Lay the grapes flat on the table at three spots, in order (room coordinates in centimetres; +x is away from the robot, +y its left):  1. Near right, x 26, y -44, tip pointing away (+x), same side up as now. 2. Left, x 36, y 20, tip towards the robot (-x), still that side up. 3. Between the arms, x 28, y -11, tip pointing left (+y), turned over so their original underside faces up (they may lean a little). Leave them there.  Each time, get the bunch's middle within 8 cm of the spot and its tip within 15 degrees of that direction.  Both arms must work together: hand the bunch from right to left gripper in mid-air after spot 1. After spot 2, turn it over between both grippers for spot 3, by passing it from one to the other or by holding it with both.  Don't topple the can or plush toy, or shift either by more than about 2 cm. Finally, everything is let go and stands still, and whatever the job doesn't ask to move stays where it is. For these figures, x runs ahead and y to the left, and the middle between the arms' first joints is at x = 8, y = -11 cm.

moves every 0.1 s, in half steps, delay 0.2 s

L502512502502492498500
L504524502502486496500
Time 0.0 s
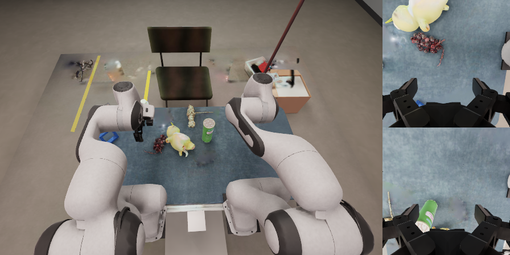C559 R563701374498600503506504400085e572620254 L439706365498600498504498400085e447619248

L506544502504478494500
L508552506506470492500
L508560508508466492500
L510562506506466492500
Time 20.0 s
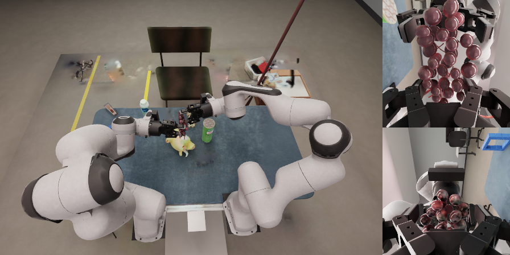C559 R487692379405500467500600500085e620638322 L494692361600502492502400500056e432613276

R500498500500502502460
R502498500500502502460
R502500498500500500460
R502500500500500500460e494494498
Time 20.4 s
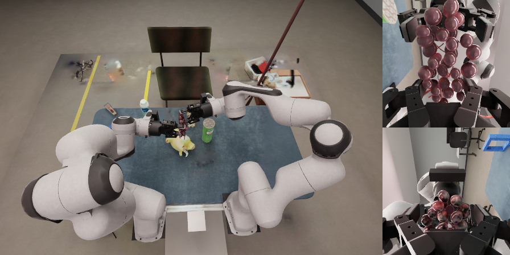C559 R487692379405499468499600500078e620638322 L494692361600502492502400500056e432613276

R500498498500500500460
R498498498500500500460
R498498498500500500460
R498498498500500500460
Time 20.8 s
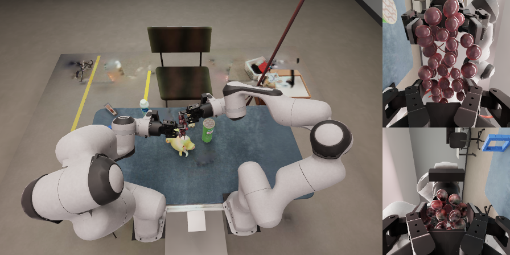C559 R487692379405500468500600500061e620638322 L494692361600501492501400500056e432613276

hold
L498502500500500500529
L498502500500500500529
L498502500500500500529
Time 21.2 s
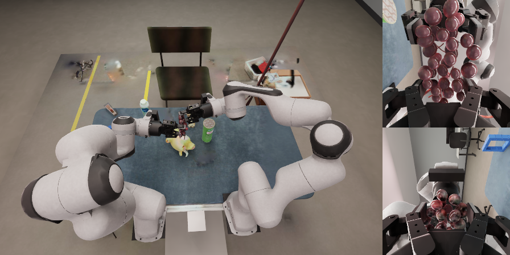C559 R487692379405500468500600500061e620638322 L494692361600501492501400499056e432613276

R502502504 L496500500500500500521
R504504504 L478500501500500500512
L460500502
R517508489500498494490 L438498503
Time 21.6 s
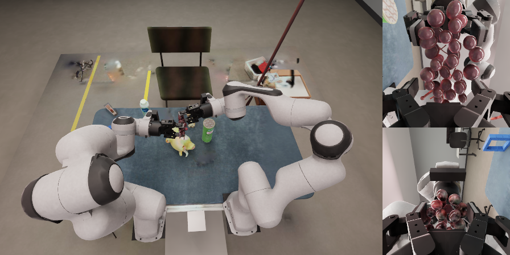C559 R487692379405500468500600500061e620637321 L493692361600502493502400500083e432613276

R533516477501498486490 L432498503
R529510481501500488490 L456498502
R535512480501500486490 L472500501
R545524476501500480490 L478500499
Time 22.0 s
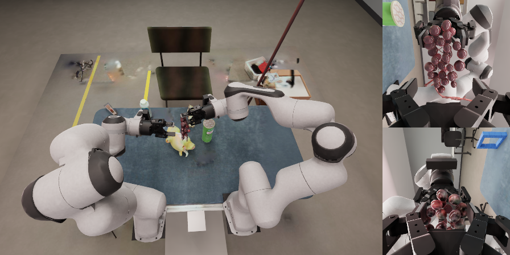C559 R491694377405505468505600500061e620635317 L481692362600502493502400500085e432613278

R557530473503500476490 L468500501
R559526473503500478490 L474498501
R555530476501500476490 L486500499
R557534477501500474490 L488502499
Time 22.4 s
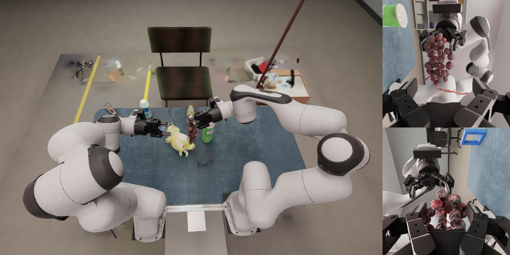C559 R501699372407519468519598501061e619630305 L476692363600502493502400500085e432612280

R539520484501500484490 L490500498
R539522486501500484490 L494498498
R547532486503498480490
R563540483503500474490
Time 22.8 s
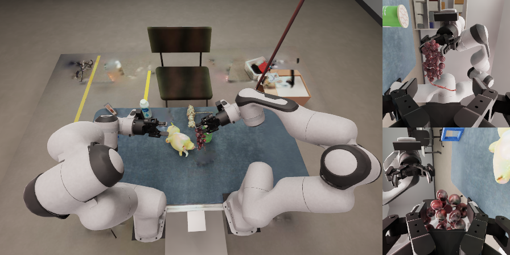C559 R511705368411532469533594502061e617627295 L474692363600502493502400500085e432612281

R541522488501500484490
R537522488501500484490
R545532488501500478490
R565542485503500474490
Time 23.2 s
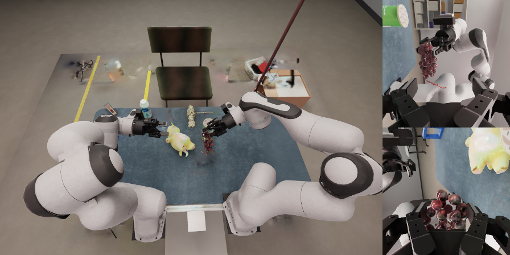C559 R520711366416545469546589503061e615625288 L474692363600502492502400500085e432612281

R541524488503500486490
R536524490501500484490
R546532490501500478490
R563542487503500474490
